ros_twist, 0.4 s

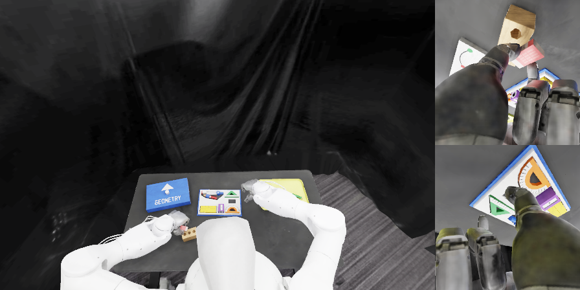R 539 -148 94, -1 9 -100, -100 2 1, 46, tips -49 -69 201, -47 -124 200, -22 -77 99, -3 -78 93, 16 -85 82. L 379 214 90, -2 0 -100, 97 -26 -2, 20, tips -47 77 196, -47 106 195, -28 75 100, -8 77 94, 9 86 86. Camera -46 25 1231, 66 -2 -75, -7 -100 -3

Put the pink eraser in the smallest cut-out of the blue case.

right_twist: {linear: {x: -0.043, y: -0.058, z: 0.028}, angular: {x: 0.06, y: -0.04, z: 0.08}}
right_gripper: {position: 0.048}
right_thumb: {thumb_x: 0.000, thumb_y: 0.000, thumb_z: 0.000}
right_index: {index_x: 0.000, index_y: 0.000, index_z: 0.000}
right_middle: {middle_x: 0.000, middle_y: 0.000, middle_z: 0.000}
right_ring: {ring_x: 0.000, ring_y: 0.000, ring_z: 0.000}
right_little: {little_x: 0.000, little_y: 0.000, little_z: 0.000}
left_twist: {linear: {x: 0.132, y: -0.219, z: 0.002}, angular: {x: -0.01, y: -0.01, z: 0.13}}
left_gripper: {position: 0.000}
left_thumb: {thumb_x: 0.000, thumb_y: 0.000, thumb_z: 0.000}
left_index: {index_x: 0.000, index_y: 0.000, index_z: 0.000}
left_middle: {middle_x: 0.000, middle_y: 0.000, middle_z: 0.000}
left_ring: {ring_x: 0.000, ring_y: 0.000, ring_z: 0.000}
left_little: {little_x: 0.000, little_y: 0.000, little_z: 0.000}
